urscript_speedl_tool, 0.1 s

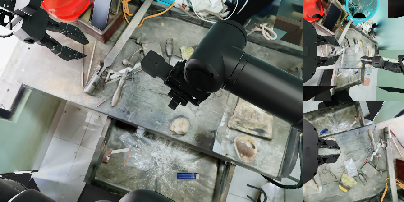R 81 757 183, -4 100 3, 57 0 82, 21. L -202 655 310, 66 74 -9, -13 0 -99, 37. Camera 828, 0 97 23, 100 0 0

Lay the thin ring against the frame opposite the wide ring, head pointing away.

speedl(in_tool([-0.109, 0.078, -0.009, -0.01, 0.00, -0.19]), a=5) # right
rq_move(230) # right
speedl(in_tool([0.000, 0.000, 0.000, 0.00, 0.00, 0.00]), a=5) # left
rq_move(165) # left
